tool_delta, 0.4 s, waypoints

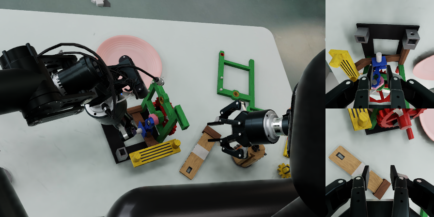R 337 752 362, -49 85 22, -10 -30 95, 37. L 127 760 363, 50 86 14, -40 8 91, 28. Camera 857, 23 85 47, 96 -27 0

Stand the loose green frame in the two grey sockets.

R433542496500479451501 L500500500500500500501
